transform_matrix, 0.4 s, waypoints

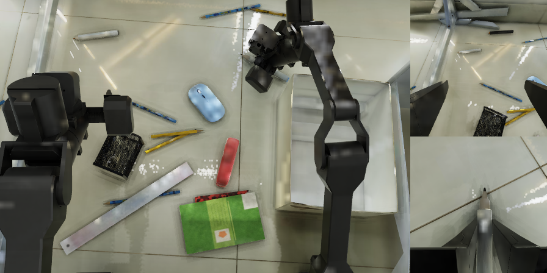R 554 -130 19, 25 40 -88, 86 -52 1, 13. L 348 232 291, 76 1 -65, 1 -100 -1, 86. Camera 109 53 883, 27 -5 -96, -2 -100 5
right matrix: 0.449 0.857 0.252 0.554 0.758 -0.515 0.401 -0.130 0.473 0.011 -0.881 0.019; gripper: 0.013
left matrix: 0.651 0.007 0.759 0.348 -0.001 -1.000 0.010 0.232 0.759 -0.008 -0.651 0.291; gripper: 0.086

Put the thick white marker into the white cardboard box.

right matrix: 0.245 0.873 0.421 0.540 0.878 -0.384 0.285 -0.143 0.410 0.300 -0.861 0.153; gripper: 0.000
left matrix: 0.650 0.007 0.760 0.348 -0.002 -1.000 0.011 0.232 0.760 -0.009 -0.650 0.291
